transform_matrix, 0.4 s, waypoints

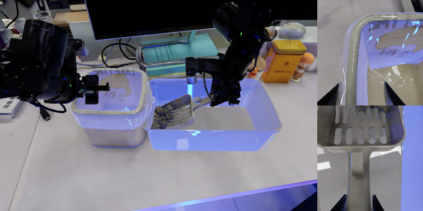R 373 -143 105, 5 25 -97, 99 -16 1, 21. L 393 176 138, 67 -9 -74, -13 -99 1, 45. Camera 4 18 473, 70 -4 -71, -8 -100 -2
right matrix: 0.152 0.987 0.049 0.373 0.955 -0.160 0.252 -0.143 0.256 0.008 -0.967 0.105; gripper: 0.021
left matrix: 0.731 -0.128 0.670 0.393 -0.089 -0.992 -0.093 0.176 0.676 0.008 -0.737 0.138; gripper: 0.045

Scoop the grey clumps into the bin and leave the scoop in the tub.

right matrix: 0.093 0.989 0.113 0.375 0.748 -0.144 0.648 -0.163 0.657 0.024 -0.754 0.103; gripper: 0.000
left matrix: 0.737 -0.124 0.664 0.331 -0.096 -0.992 -0.078 0.191 0.669 -0.006 -0.743 0.189
